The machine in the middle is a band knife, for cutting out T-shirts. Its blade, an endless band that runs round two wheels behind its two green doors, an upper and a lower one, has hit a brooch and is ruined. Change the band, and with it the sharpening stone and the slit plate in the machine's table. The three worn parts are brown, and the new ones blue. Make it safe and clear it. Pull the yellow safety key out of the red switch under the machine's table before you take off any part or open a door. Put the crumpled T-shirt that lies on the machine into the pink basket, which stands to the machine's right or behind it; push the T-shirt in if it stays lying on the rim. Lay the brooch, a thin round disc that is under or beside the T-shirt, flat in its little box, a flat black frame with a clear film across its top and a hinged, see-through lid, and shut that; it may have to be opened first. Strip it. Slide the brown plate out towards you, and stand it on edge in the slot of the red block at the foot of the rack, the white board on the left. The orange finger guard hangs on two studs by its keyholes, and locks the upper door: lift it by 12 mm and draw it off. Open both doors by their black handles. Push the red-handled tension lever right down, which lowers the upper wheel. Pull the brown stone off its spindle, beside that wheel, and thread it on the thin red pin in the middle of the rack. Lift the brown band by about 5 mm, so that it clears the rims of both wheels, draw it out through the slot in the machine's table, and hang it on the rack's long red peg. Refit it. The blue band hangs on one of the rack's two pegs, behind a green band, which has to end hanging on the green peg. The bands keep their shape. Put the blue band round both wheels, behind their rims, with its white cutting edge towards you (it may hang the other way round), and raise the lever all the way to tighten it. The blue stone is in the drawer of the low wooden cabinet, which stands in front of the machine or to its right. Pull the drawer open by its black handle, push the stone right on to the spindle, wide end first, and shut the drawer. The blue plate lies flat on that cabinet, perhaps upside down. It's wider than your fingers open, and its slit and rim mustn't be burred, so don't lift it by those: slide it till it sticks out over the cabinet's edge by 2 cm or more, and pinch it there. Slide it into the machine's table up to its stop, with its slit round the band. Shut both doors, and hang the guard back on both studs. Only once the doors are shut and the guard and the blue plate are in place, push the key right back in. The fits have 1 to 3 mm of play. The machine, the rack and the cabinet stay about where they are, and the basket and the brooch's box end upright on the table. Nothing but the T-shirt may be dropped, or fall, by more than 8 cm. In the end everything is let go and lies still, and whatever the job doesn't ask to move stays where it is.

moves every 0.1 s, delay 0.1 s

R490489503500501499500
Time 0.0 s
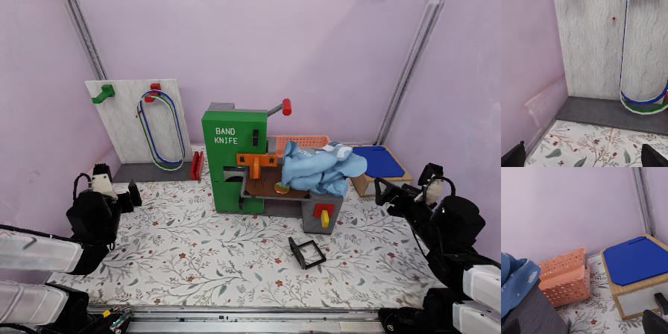C540 R590613370490503599594533508095 L398620380471506595596506529094

R481477505501502498500
R466462507501503497494
R462446509502506497494
R465449505500510497493
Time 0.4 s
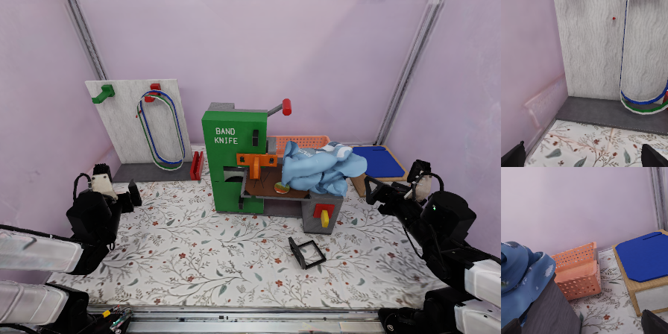C540 R580609370485505599594532513091 L398620380471506595596506529094

R471461500497512497500
R478476496494514497500
R479487492492513496495
R477489488493513497495
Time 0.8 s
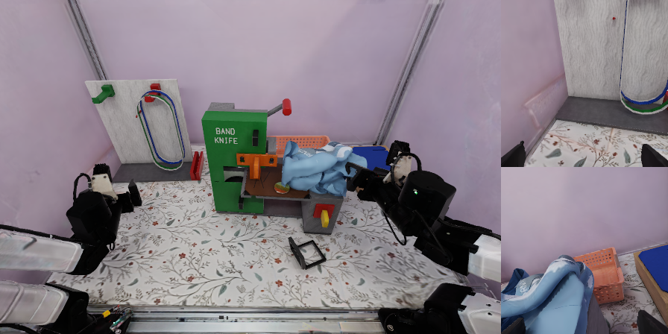C540 R565599370486508599595528512086 L398620380471506595596506529094

R475491486493512497500
R475497482493511496495
R478501480494511495495
R479504478494510495500
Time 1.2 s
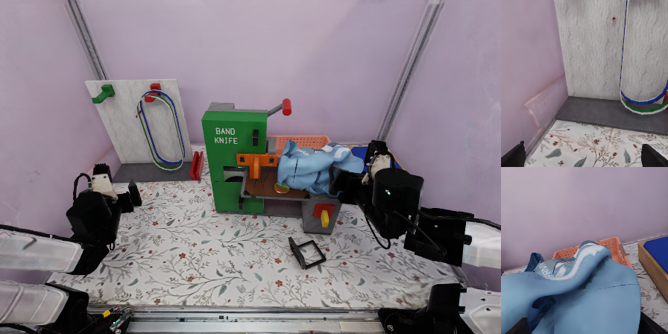C540 R553599365489516598597523507079 L398620380471506595596506529094

R481511477494508493493
R482516476495507492493
R485516476496506493500
R490519475495505494491
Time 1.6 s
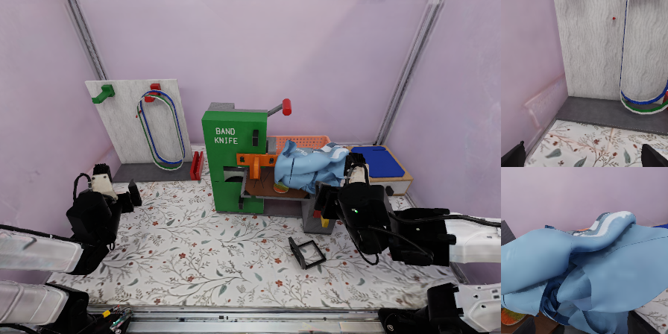C540 R543605357491525597599514505071 L398620380471506595596506529094

R494522475494504495491
R498523476494504496494
R507526476491503497487
R514524478489503499487
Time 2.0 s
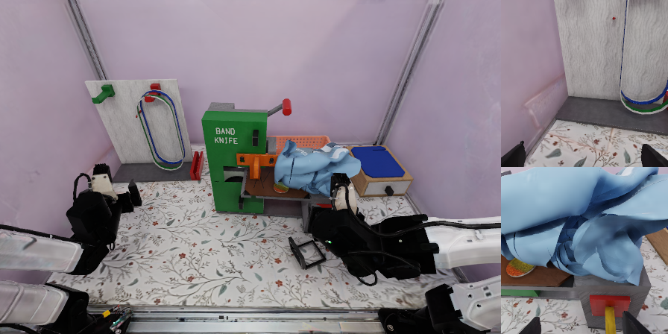C540 R538615349492534594600507506061 L398620380471506595596506529094

R518519480488503501491
R514512486491503501500
R511512489490501501500
R509512493490500501500
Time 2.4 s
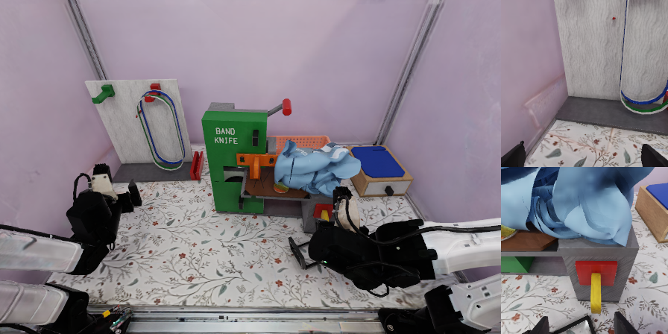C540 R541622344494543590600505504050 L398620380471506595596506529094

R507512495489499501500
R507508496492500501500
R508507501495500500500
R508507504497501499500
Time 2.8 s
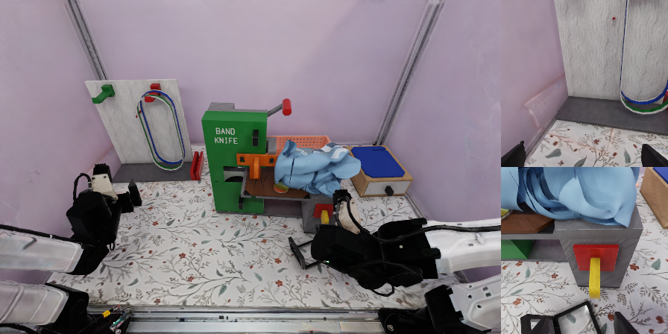C540 R542626342491552585600507506050 L398620380471506595596506529094

R508506507
R505503509
R503502509
R502501509
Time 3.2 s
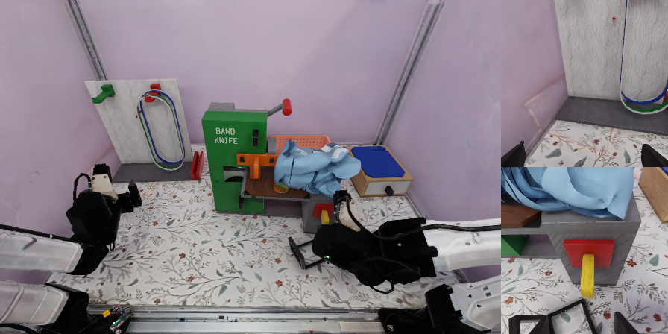C540 R543628343493554584600506505050 L398620380471506595596506529094

R502499507
R501498505
R501497503
R502497502
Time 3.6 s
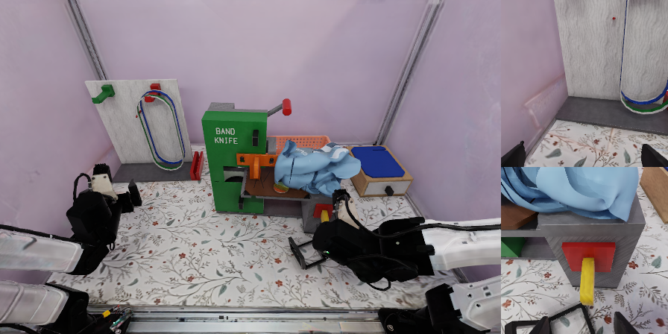C540 R543629344492555583600507505050 L398620380471506595596506529094

R503497502
R503498502
R503498502
R503498501
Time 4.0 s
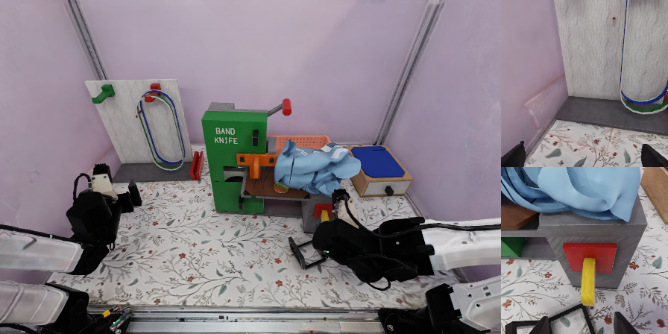C540 R543629345492554583600507505050 L398620380471506595596506529094

R502497501
R502497501
R501498501
hold
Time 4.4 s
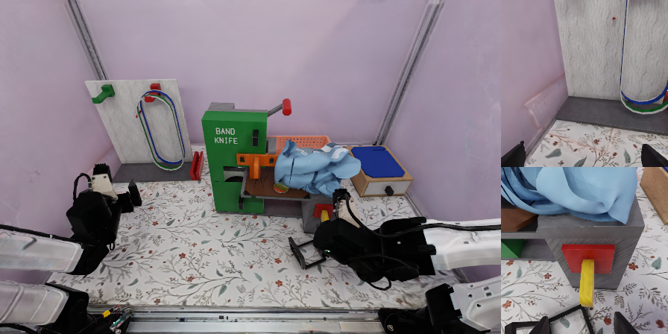C540 R543629345492554584600507505050 L398620380471506595596506529094

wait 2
R502505509499504497494
R503510517498507494494
R503514522497509492495
R499511521498508493500
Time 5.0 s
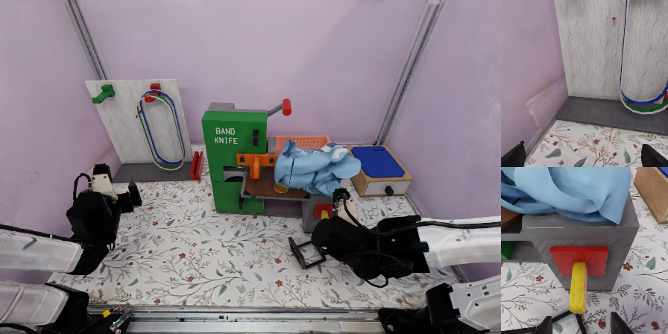C540 R546632347498556583600502500045 L398620380471506595596506529094

R494504519499506496500
R493501518499506498500
R493498514500504499500
R493496509
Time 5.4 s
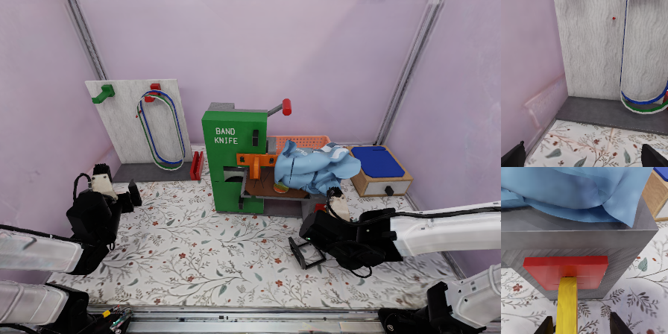C540 R547636353509558581600495493044 L398620380471506595596506529094

R494495504
R494494503
R494494503501500502460
R494494503501500502460
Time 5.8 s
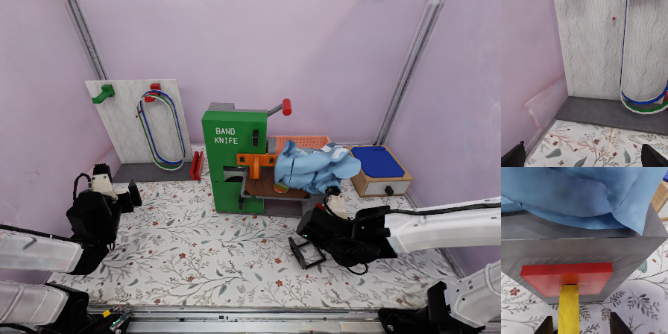C540 R547637354510558581599494492037 L398620380471506595596506529094

R494494503501500501471
R500496502501501499490
R500496502501501499490
R500496502502501499490
